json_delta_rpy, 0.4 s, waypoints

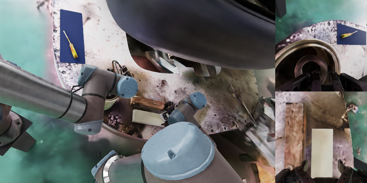R 445 -332 66, 0 0 -100, -92 -40 0, 81. L 402 59 134, 40 31 -86, 69 52 51, 21. Camera -5 -4 847, 54 -13 -83, 41 -82 39

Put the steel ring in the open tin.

{"right": {"position": {"x": 0.0, "y": 0.0, "z": -0.1}}, "left": {"position": {"x": -1.4, "y": -0.2, "z": -52.3}, "rotation": {"roll": 0.1, "pitch": -0.1, "yaw": 0.0}, "grip": 0.00}}
